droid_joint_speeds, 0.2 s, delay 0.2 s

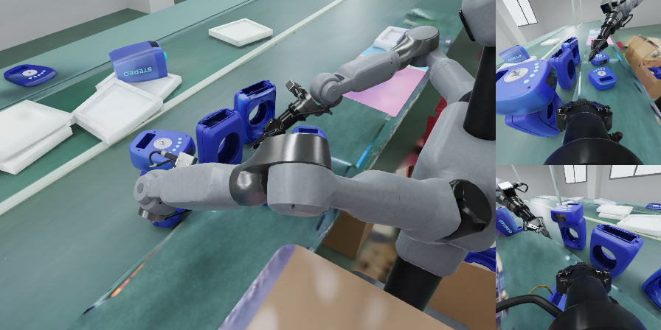R joints -142 -41 104 107 102 -26 9, 567 11 158, 49 62 -62, 74 -67 -9, 0. L joints 115 47 -47 -73 -91 -23 58, 575 232 147, 20 -74 -64, -98 -16 -12, 0. Camera 43 823 888, 43 -64 -64, -83 -56 1

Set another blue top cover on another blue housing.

[-0.03, 0.52, -0.27, 0.69, -0.03, 0.04, 0.44, 1.00, 0.37, 0.46, -0.26, 0.00, 0.00, -0.12, -0.33, 1.00]
